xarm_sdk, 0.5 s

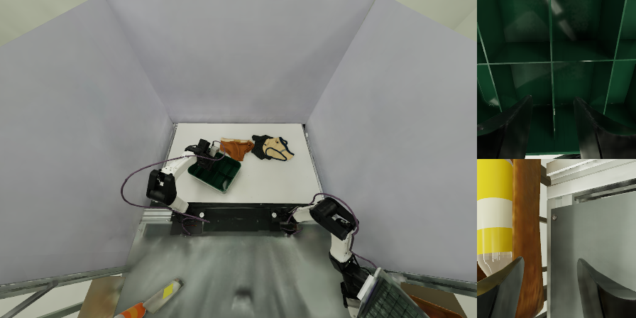R -376 -544 76, -82 -31 -49, 2 83 -56, 52. L 288 199 94, 27 -17 -95, -49 -87 2, 42. Camera -164 -13 964, 52 1 -86, 0 -100 -1
right.set_servo_cartesian([-376.5, -544.3, 76.1, -131.2, -42.3, 141.3])
right.set_gripper_position(487)
left.set_servo_cartesian([288.1, 199.4, 94.4, 179.1, -18.5, -29.3])
left.set_gripper_position(394)

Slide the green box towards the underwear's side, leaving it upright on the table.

right.set_servo_cartesian([-404.1, -600.1, 57.8, -137.8, -37.4, 151.7])
right.set_gripper_position(484)
left.set_servo_cartesian([281.8, 204.6, 44.5, 179.6, -17.1, -28.2])
left.set_gripper_position(390)
